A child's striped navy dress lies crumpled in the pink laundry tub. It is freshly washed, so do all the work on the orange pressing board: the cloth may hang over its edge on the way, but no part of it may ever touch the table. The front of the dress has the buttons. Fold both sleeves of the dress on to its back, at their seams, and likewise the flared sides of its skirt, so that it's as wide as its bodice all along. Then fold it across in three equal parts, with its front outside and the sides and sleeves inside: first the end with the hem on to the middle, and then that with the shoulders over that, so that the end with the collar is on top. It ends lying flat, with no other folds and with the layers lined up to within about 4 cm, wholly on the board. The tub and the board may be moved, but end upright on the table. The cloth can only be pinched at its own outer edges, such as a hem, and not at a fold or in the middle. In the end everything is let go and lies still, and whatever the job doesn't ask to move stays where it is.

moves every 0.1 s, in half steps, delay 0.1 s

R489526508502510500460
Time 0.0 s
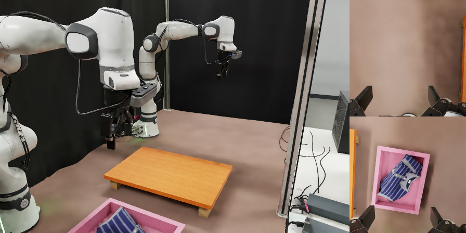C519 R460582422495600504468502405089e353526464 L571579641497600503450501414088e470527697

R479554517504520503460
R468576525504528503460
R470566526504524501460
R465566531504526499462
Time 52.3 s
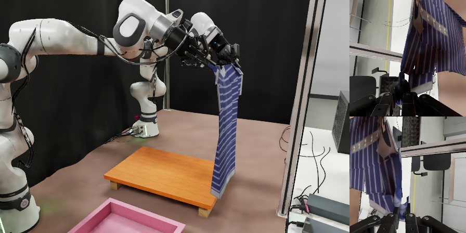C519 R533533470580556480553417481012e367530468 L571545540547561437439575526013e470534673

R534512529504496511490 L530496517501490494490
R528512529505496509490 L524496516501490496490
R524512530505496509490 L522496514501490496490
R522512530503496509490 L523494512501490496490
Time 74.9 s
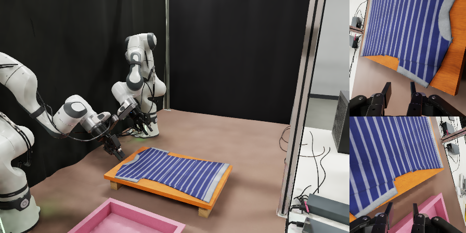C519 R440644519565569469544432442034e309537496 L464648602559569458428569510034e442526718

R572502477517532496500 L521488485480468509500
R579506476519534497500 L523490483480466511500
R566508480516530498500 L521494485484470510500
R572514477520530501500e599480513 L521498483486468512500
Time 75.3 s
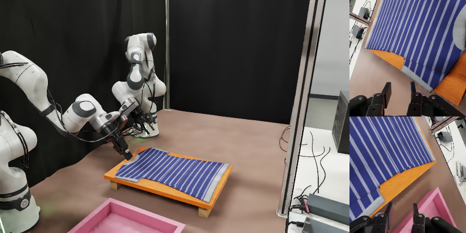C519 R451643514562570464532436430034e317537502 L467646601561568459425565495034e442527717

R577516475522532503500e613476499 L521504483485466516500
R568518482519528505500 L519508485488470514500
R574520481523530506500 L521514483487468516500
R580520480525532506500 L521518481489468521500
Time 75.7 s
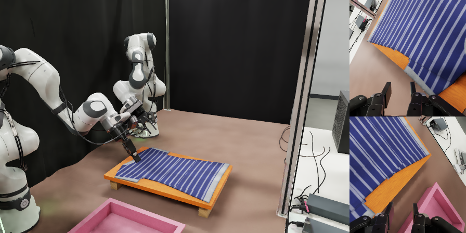C519 R461643509556573461520443421034e329534503 L470645601562568462422560481034e441526717

R569518484523528506500 L517518480491470521500
R576518481525530506500 L517520478490470523500
R580516482527532506500 L517522478488468524500
R571514487523528506500 L514522478488472523500
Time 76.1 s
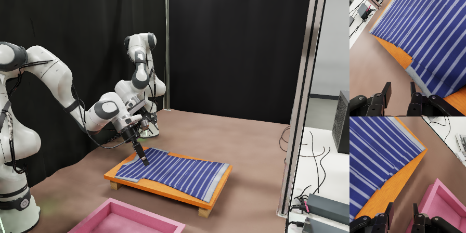C519 R472646504548579461507452412034e345532500 L474645600561571466421552467034e442526714

R575512485525530506500 L515524478488470523500
R577510484528534504500 L515524478488468524500
R569510488524528504500 L514524478488472523500
R574510481521528505500 L515524478488470524500
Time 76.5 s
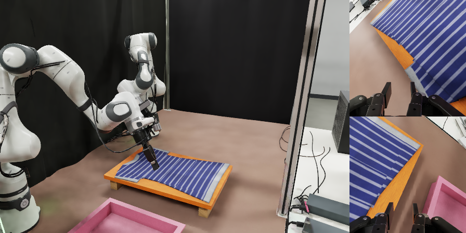C519 R481647500541584464494463407034e357533498 L476646599559574468421544456034e443526712

R581512476521530505500 L518524476488468524500
R574510479517526505500 L515522478490472523500
R583512472516528504500 L517524478488470523500
R589516471517530505500 L520524477488468524500
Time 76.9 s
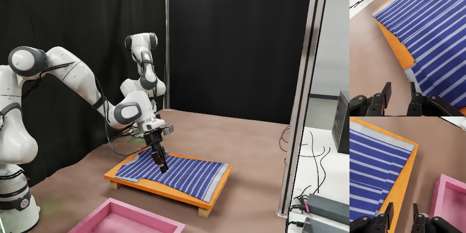C519 R490648496533589469480475405034e365535498 L478647597556578470423534445034e444526710

R583516476514524504500 L517524480488472523500
R591518472516526504500 L517524478488470524500
R596520470517530505500 L519524479488468524500
R587518477516526504500 L517524478490472523500
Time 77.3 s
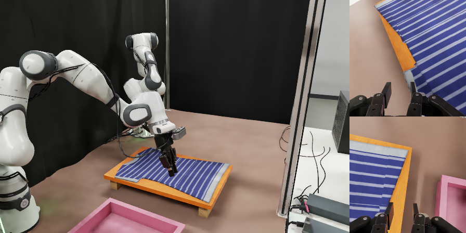C519 R500649492527593474466483407034e374540500 L481649596552581471428523435034e445525708

R593518474516526504500 L519524479490470523500
R593518476516524502500 L517524478490470523500
R590518477518524503500 L517524478491472521500
R573516483512516502500 L513522482493478517500
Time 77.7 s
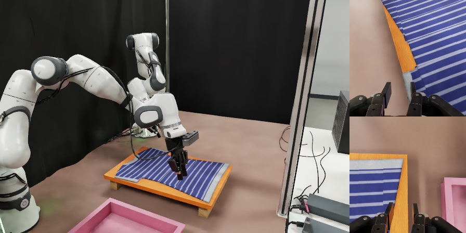C519 R509651488521595479453491412034e383545501 L483650595547584473434513426034e447525706

R567514486510514502500 L513522482494480515500
R560512491510512502500 L511522483494480513500
R558510493510512502500 L511522483494482513500
R554508490510510500500 L510520485496482512500
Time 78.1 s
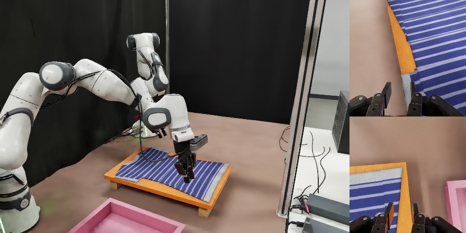C519 R516652485518597482446494416034e390550500 L484650594545585472438507422034e448525705

R550508489508510499500 L510520485498484512500
R546508491508510499500e538538500 L510520485498484512500
R544506493508508499500 L508520485498486510500
R544506493508508499500 L508520485497486510500
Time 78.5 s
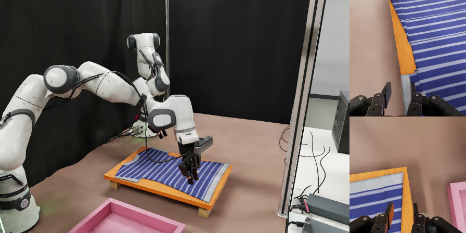C519 R520653484516598485442497419034e394553500 L485651594543586473441504419034e448525704

R542504488506508499500 L508520487497486510500
R536504489504506499500 L508518487499488508500
R532504491 L508518489501490508500
R527504496 L506518489501490506500
